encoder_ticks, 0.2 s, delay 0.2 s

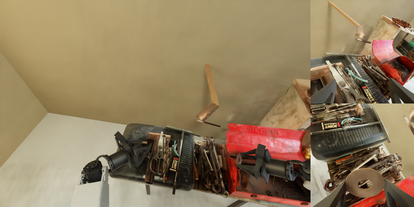R joints -47 -87 90 116 -49 2 13, 426 -295 241, 48 64 -60, 84 -53 11, 51. L joints -15 0 8 -110 9 31 59, 480 113 263, 58 -81 -12, -71 -56 43, 69. Torso joints -92. Base. Camera 157 61 862, 69 0 -72, 1 -100 0
1510,1054,3069,3372,1495,2068,2194,51,1878,2053,2140,794,2152,2396,2714,69,-92,0,0,2048

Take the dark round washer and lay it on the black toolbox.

1510,1127,3069,3333,1614,2234,2216,40,1900,2047,2107,831,2228,2452,2751,70,-92,0,0,2048
